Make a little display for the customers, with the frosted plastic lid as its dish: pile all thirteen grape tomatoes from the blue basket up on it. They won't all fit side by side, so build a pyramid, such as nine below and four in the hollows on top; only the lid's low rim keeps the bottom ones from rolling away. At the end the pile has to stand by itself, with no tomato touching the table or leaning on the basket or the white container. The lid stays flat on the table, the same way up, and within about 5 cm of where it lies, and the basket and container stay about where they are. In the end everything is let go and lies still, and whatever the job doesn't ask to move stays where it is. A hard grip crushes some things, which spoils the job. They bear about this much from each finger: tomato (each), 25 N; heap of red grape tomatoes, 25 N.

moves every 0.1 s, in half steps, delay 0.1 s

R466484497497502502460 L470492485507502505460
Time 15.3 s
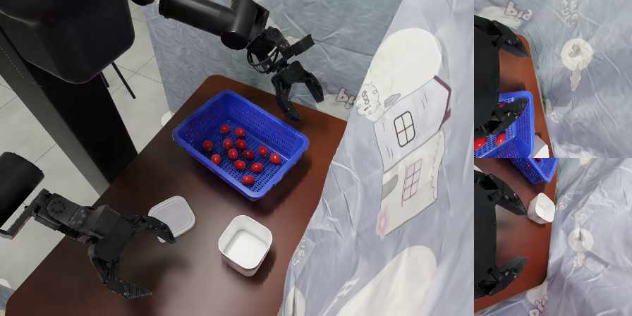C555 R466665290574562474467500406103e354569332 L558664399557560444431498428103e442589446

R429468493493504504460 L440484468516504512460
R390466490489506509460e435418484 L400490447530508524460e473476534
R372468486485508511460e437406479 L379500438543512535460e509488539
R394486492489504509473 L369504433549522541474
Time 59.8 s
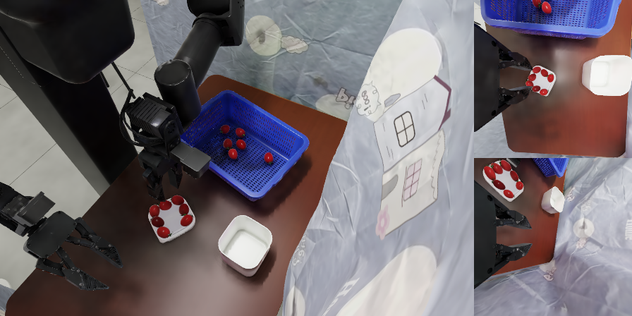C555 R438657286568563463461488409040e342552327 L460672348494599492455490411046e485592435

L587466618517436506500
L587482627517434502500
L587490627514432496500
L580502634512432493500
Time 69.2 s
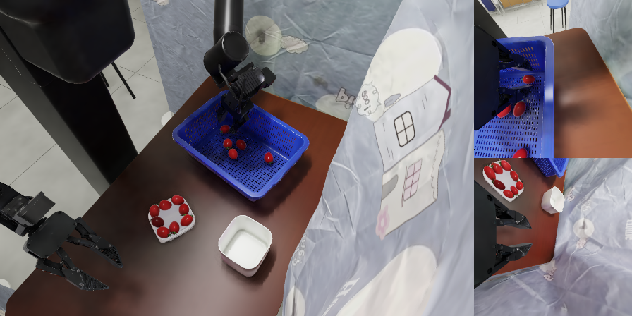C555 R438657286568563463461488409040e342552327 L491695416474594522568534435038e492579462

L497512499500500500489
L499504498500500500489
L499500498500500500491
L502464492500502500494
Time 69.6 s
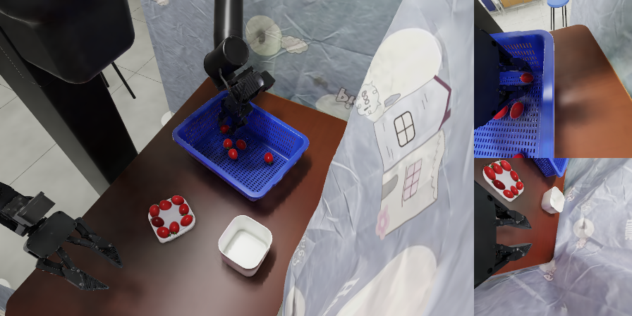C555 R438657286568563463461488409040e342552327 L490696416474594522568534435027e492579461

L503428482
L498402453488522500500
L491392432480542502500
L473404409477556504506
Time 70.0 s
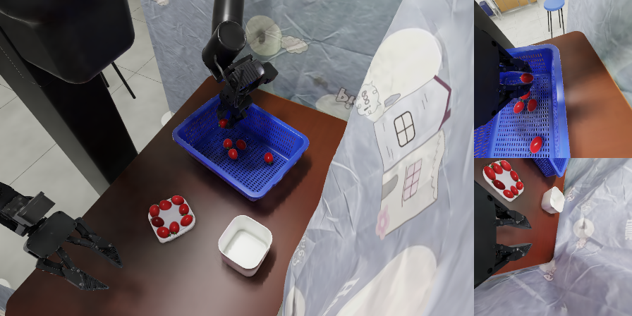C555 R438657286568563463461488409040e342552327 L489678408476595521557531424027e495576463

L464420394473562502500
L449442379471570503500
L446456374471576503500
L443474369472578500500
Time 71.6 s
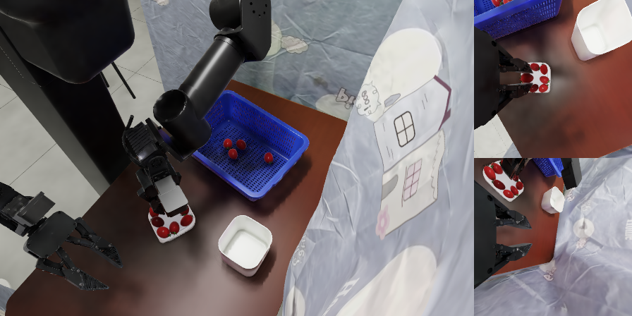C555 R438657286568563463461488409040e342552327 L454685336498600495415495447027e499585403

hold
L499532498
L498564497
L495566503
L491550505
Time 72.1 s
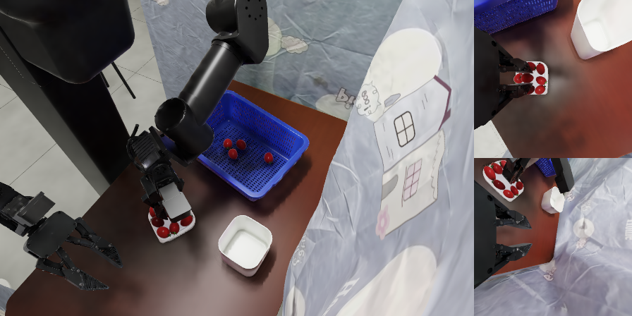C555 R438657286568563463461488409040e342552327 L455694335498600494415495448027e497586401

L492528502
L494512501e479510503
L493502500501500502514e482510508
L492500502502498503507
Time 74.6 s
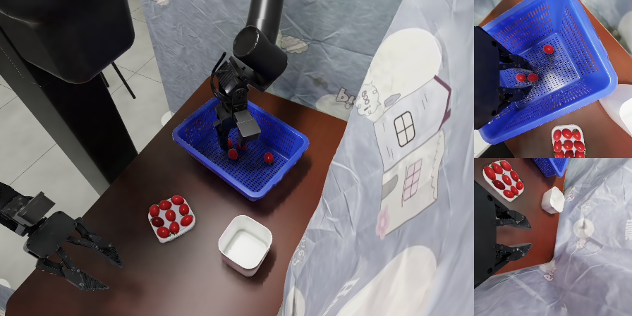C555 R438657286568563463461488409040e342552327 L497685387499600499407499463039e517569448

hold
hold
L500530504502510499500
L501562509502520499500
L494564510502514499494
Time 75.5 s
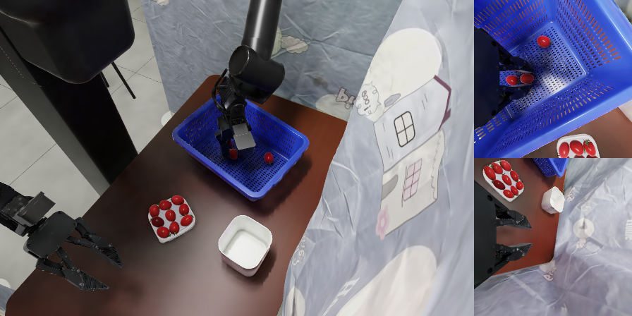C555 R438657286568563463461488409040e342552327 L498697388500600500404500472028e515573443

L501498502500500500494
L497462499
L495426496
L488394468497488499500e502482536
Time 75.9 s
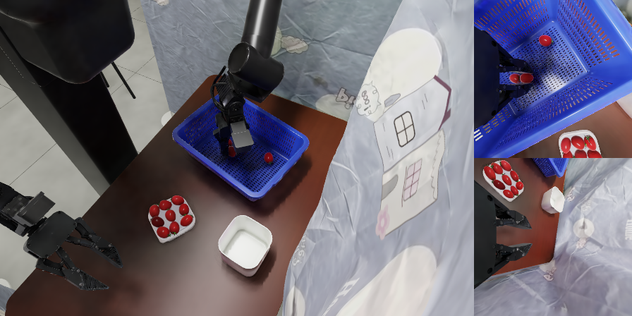C555 R438657286568563463461488409040e342552327 L496691389499600501404499472026e515572444

L477380448495476499507e493492532
L446394427494468501500
L430416418495466503500
L414442399494466506500
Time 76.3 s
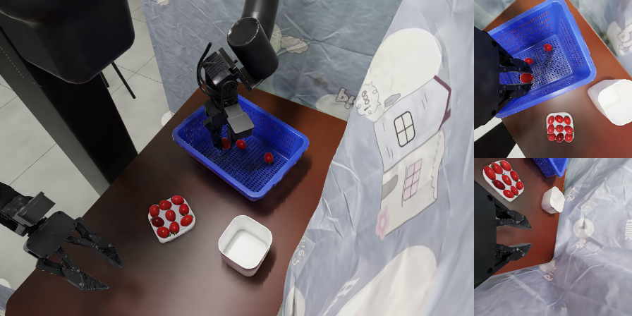C555 R438657286568563463461488409040e342552327 L488669376500600499412500452026e513573445

L408458392494464506500
L400480387493462508500
L397494386493460508500
L402516390495462507500
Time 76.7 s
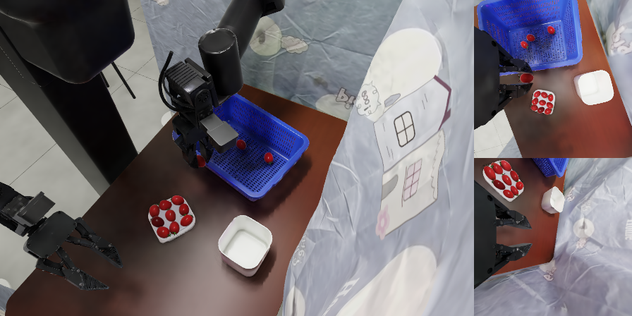C555 R438657286568563463461488409040e342552327 L472665354499600495429496429026e503584434

L398528391496464509500
L411550406498470508500
L420566417499474505500
L449570451500482504500
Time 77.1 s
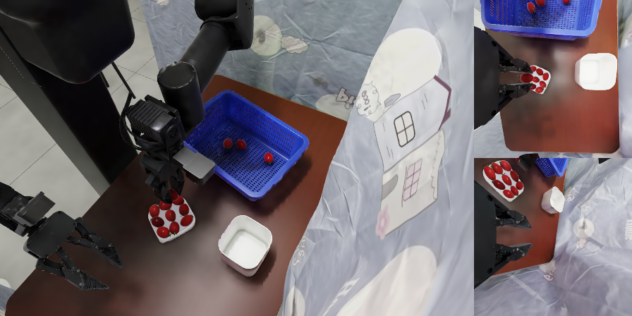C555 R438657286568563463461488409040e342552327 L457674334497600491448491415026e488592420

L463562475500490504500
L488536495
L492512502
hold
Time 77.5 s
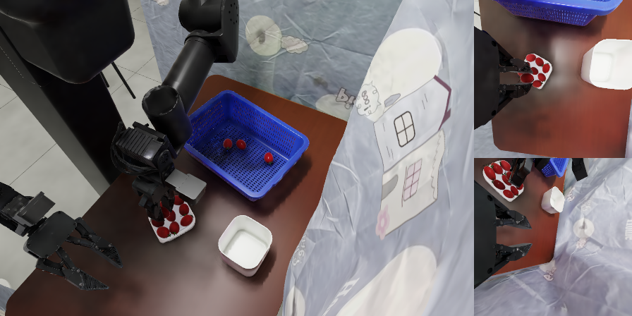C555 R438657286568563463461488409040e342552327 L452682330495599491452490413026e482594414

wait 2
L496528500
L496556500
L495556503
L497544502
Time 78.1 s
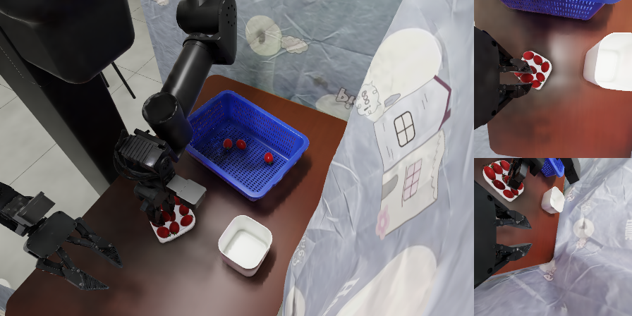C555 R438657286568563463461488409040e342552327 L452690330496599491452490413026e480594412

L497524499
L498510501
L497500499498500501514
L497498499498500501507
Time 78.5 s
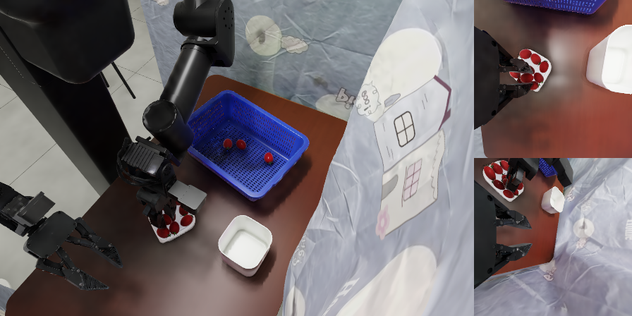C555 R438657286568563463461488409040e342552327 L452693330495599491452490413028e480594412

L507464508500500500505
L514430513
L544408528501508497508
L571404547502518496508
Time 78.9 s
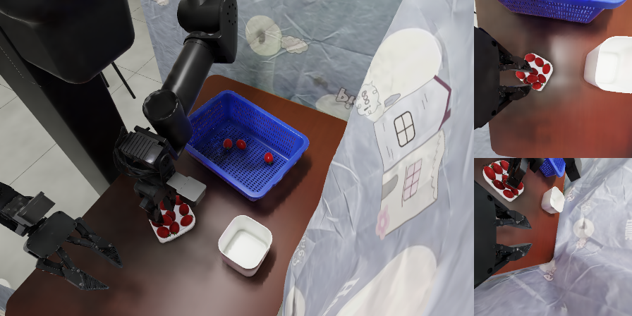C555 R438657286568563463461488409040e342552327 L453682334495600493450491414035e485593417

L604420560501522495506
L617438567502524492500
L627460577503526489500
L629468576504528491500
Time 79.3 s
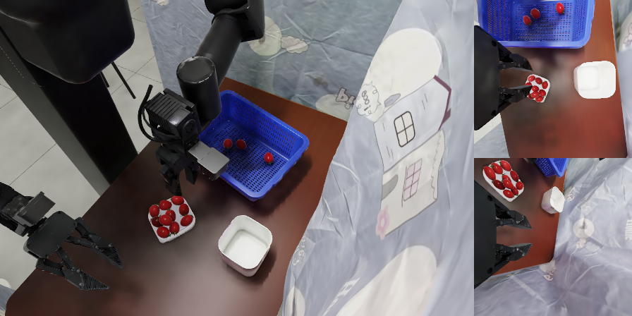C555 R438657286568563463461488409040e342552327 L472669348497600495434494425041e500586429

L632482581506528490500
L635488577506528490500
L632500581507528492500
L632510581507528492500
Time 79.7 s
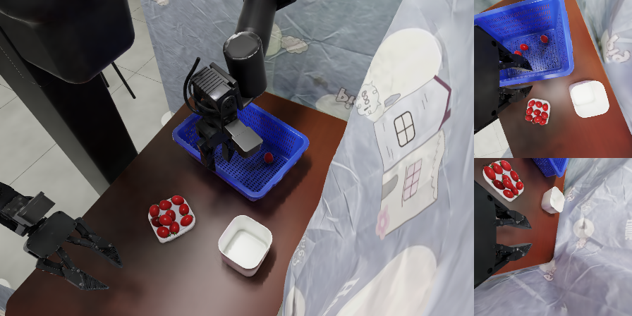C555 R438657286568563463461488409040e342552327 L495667364500600500419500441041e513576438

L629524583508526491500
L623532581509524492500
L608548572509522495500
L595560561507518496500
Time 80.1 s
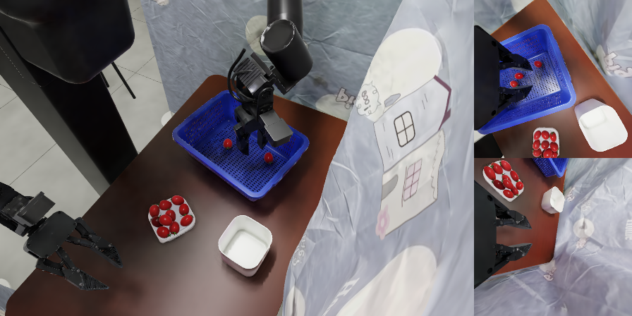C555 R438657286568563463461488409040e342552327 L517675379504600504410506457041e520568441

L558560540505512497500
L530556524503508498500
L507532505
L501510502e492510498
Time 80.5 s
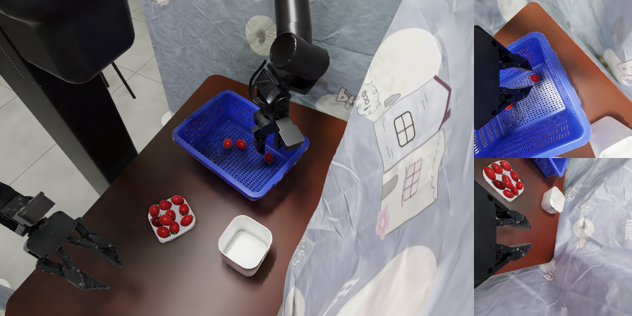C555 R438657286568563463461488409040e342552327 L526686386506600507407508463041e521568440

Le494506501
hold
hold
hold
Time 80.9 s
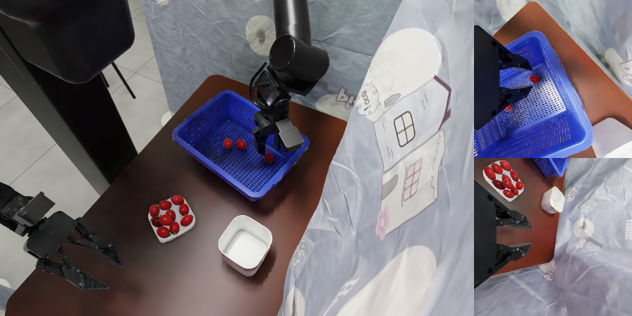C555 R438657286568563463461488409040e342552327 L526686385506600507407508464041e520569439

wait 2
L501526497501520502500
L500554493502540503500
L500556496503528501494
L502544496502508499494
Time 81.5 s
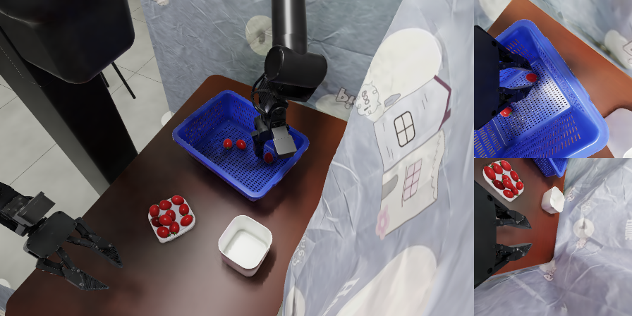C555 R438657286568563463461488409040e342552327 L525694384505600506402506480040e520570435

L504528502500500500489
L498514504501500502489
L498504504500500500489
L499500503500500500492
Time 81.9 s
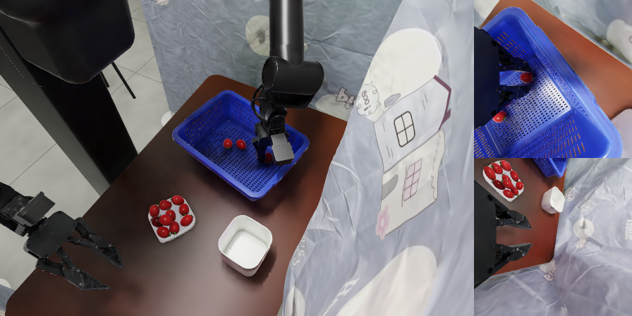C555 R438657286568563463461488409040e342552327 L526697384505600506402506480027e520571433

L495462499
L488426495
L475396473496496498500
L458384459495492499500e492498535
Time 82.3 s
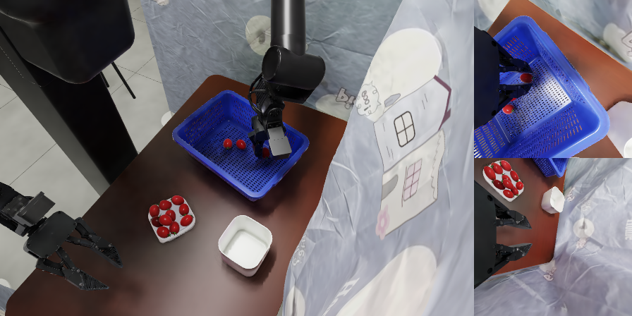C555 R438657286568563463461488409040e342552327 L522685383505600507403507479026e520570436

L425400446494490501507e479518519
L402422439493486504500
L381446434493486504500
L380458428493486504500
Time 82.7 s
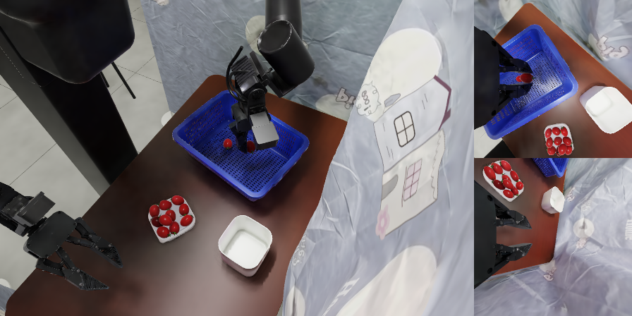C555 R438657286568563463461488409040e342552327 L505667371505600503405506469026e517573437

L369476430494488506500
L368486428493486504500
L361498430494486506500
L361506430495488507500
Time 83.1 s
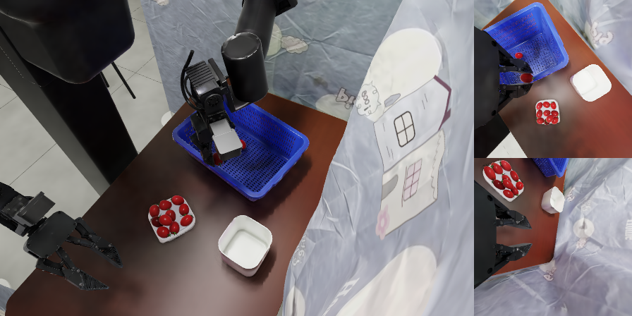C555 R438657286568563463461488409040e342552327 L481663357504600499409503458026e507582430

L365522430494488506500
L366532432494488506500e431538436
L376550442497490506500e435530438
L395562445498494504500
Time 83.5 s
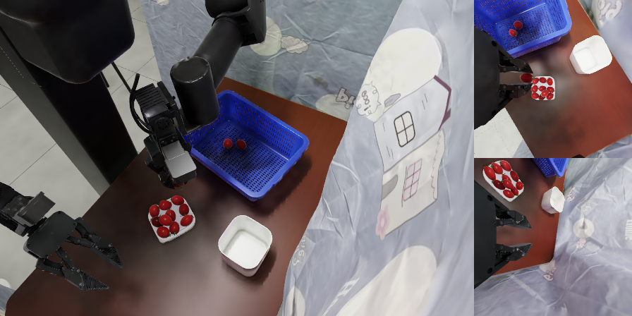C555 R438657286568563463461488409040e342552327 L457670342501600495413498450026e494590419

L431566468499494503500
L456562484
L487538498
L494512501
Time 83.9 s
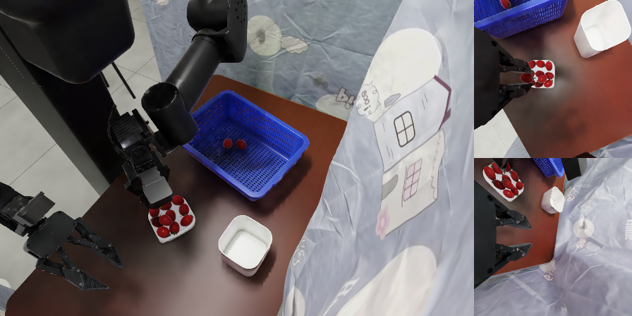C555 R438657286568563463461488409040e342552327 L448681338500600494415497448026e487593412

hold
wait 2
L497532502
L497562502
L497564506
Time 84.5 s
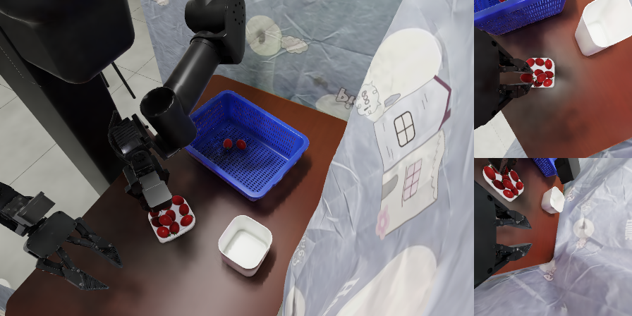C555 R438657286568563463461488409040e342552327 L448687337500600494415496448026e485593411

L498550504
L498526501
L500512500
L500502500500500500514
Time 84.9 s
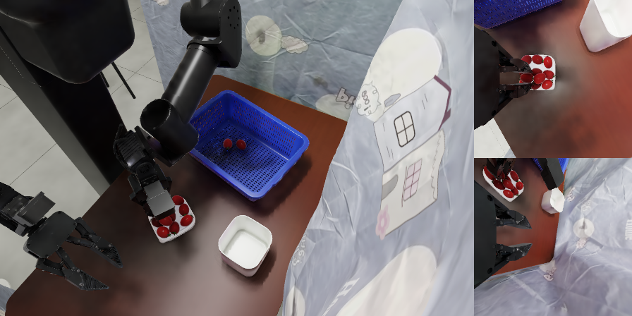C555 R438657286568563463461488409040e342552327 L447693338500600494415497448026e483593409

L500498500500500500507
L507460508500500500505
L511424515
L539404535500498500507
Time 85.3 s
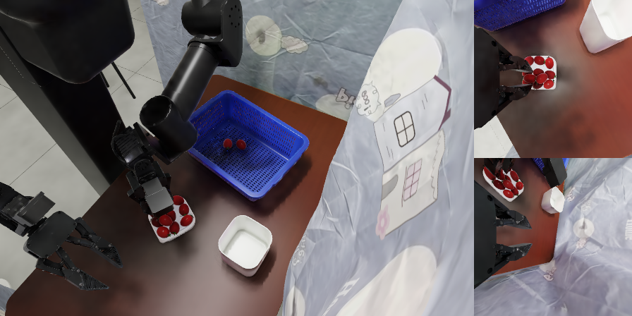C555 R438657286568563463461488409040e342552327 L447686340500600495415497448034e486592413

L563400558500498500507
L591420582501500497506e560478604
L602438593e560466608
L607464605503498498500
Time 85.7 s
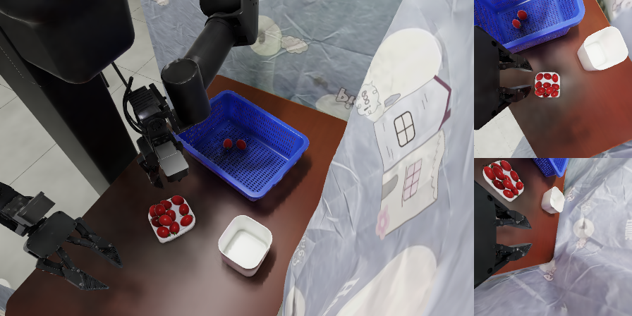C555 R438657286568563463461488409040e342552327 L458671351499600495414497448040e495589427

L611478609
L616494609
L617502610502498496500
L615520611505498497500
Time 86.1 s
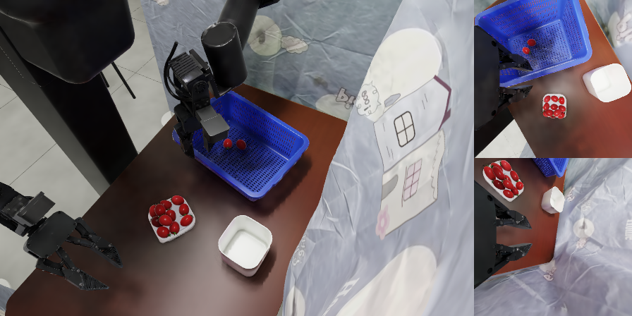C555 R438657286568563463461488409040e342552327 L477667372498600496415496448040e505579447

L616530609504498495500
L603552598504498495500
L589568587505498497500
L556570558
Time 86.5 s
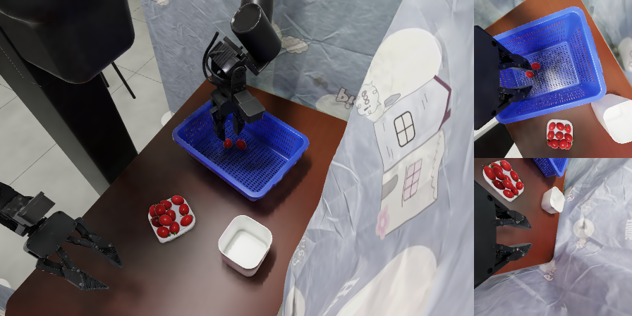C555 R438657286568563463461488409040e342552327 L499678393499600498415498448040e509568460

L532564535
L508536509e487518494
L500512504e488512500
hold
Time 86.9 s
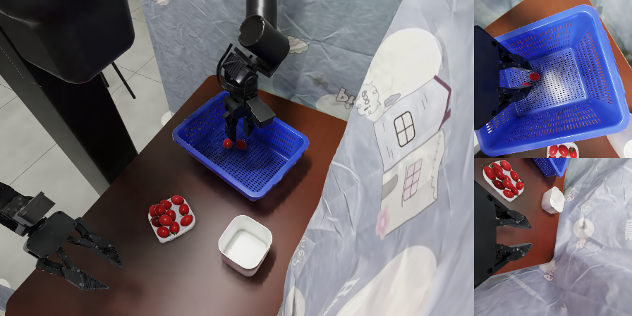C555 R438657286568563463461488409040e342552327 L503686397500600499415499447040e509568460

hold
hold
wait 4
L508528502502490499500
L515558503501480497500
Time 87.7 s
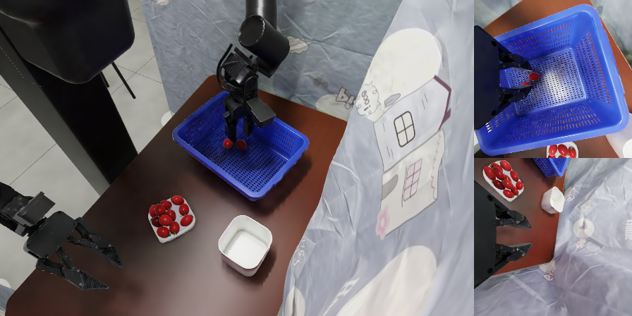C555 R438657286568563463461488409040e342552327 L504687398500600500416500445040e508570459

L508560502502486499494
L498548504503496501494
L497526499500500500489
L496512500500500500489
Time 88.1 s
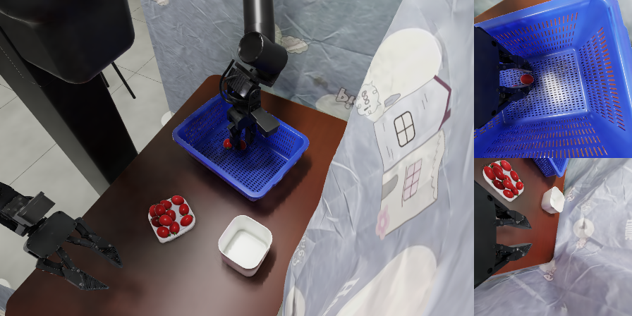C555 R438657286568563463461488409040e342552327 L505696398501600500420501440035e506574456

L497504502500500500489
L497500502500500500493
L494462497500500500495
L490426494500500500495
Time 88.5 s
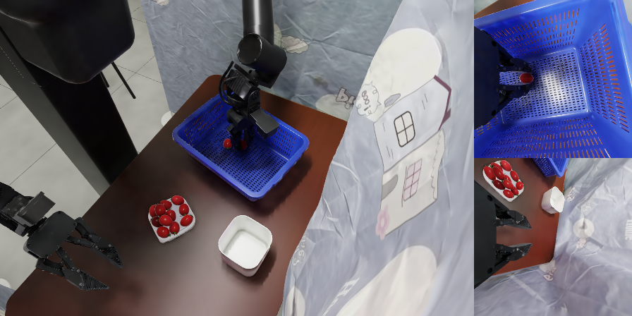C555 R438657286568563463461488409040e342552327 L504695398501600501420501440027e506573457

L482396473498492501495
L472382459499482498506
L449394432497478499500e475514510
L430414418498476501500e463538489
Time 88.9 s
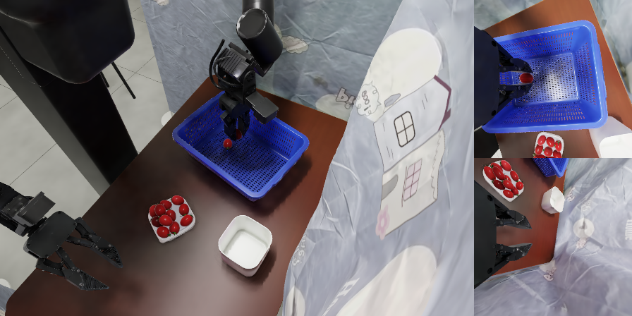C555 R438657286568563463461488409040e342552327 L499673391502600501427502432027e505572460

L408440401497472502500
L399458392497470502500
L394478388496470505500
L388490387496472505500
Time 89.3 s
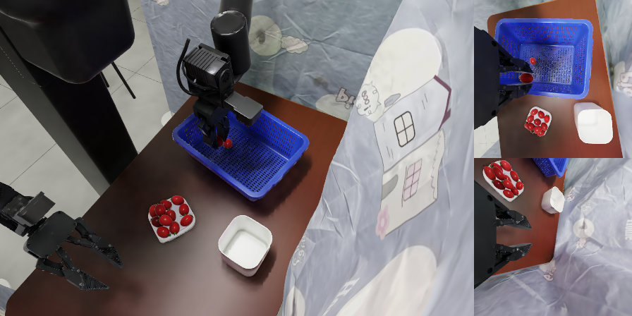C555 R438657286568563463461488409040e342552327 L485665373503600501442503419027e497581453

L393510391498472504500
L390522390499472505500
L407544403499478503500e473530393
L430556411499484498500
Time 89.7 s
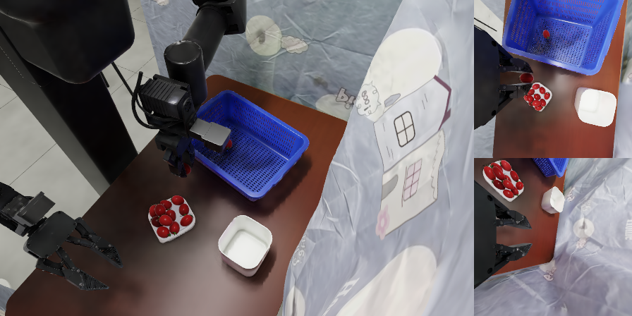C555 R438657286568563463461488409040e342552327 L463669350500600500462500408027e485592434

L455562445500488500500
L465560472501492502500
L490536494
L493510500
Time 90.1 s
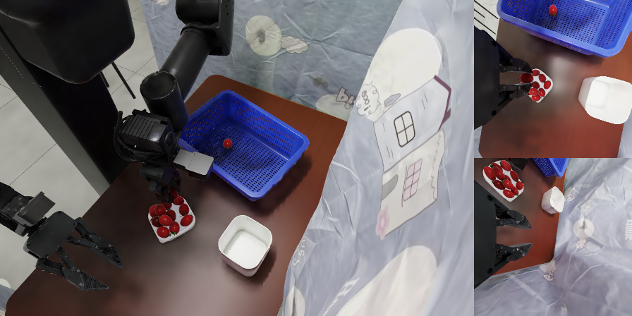C555 R438657286568563463461488409040e342552327 L457680343501600501468501405027e479595423

hold
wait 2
L496534498
L495568496498500501500
L498570504
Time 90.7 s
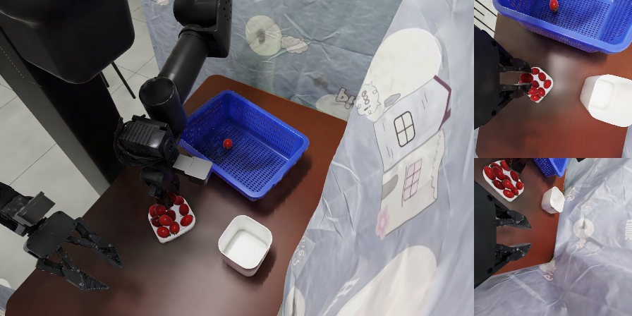C555 R438657286568563463461488409040e342552327 L456684342500600499468500405027e478595422

L499554505
L498530501
L498512501
L499500498500500500514
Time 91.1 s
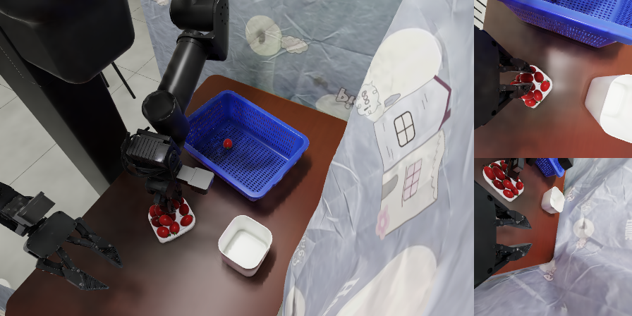C555 R438657286568563463461488409040e342552327 L456694342500600500468500405027e476595419

L500498500500500500507
L503460505500502500505
L507422512500504500500
L528398537497522499505
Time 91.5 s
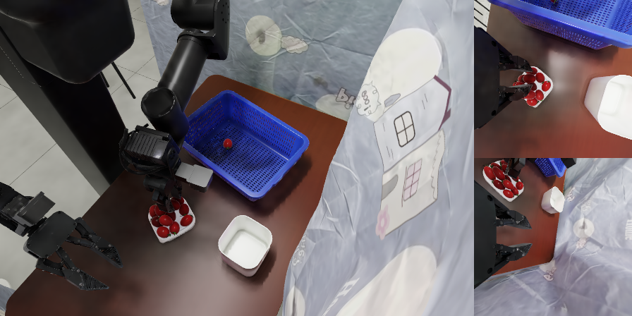C555 R438657286568563463461488409040e342552327 L456688343500600500467500405035e478595422

L550392563497538499505
L579414593498548497500
L590438605498554497500
L602468621501558495500
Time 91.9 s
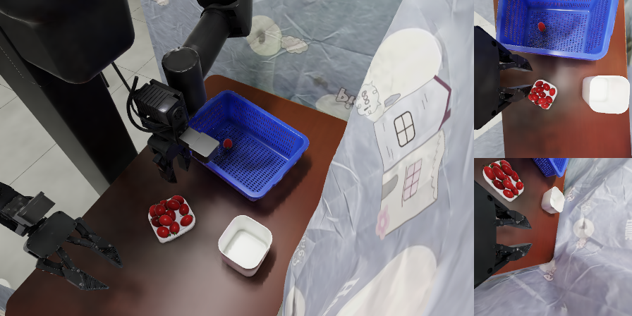C555 R438657286568563463461488409040e342552327 L463670357498600499442498419039e493589436

L605484622501560495500
L604510625501560495500
L603526623500558496500
L590552612502550496500
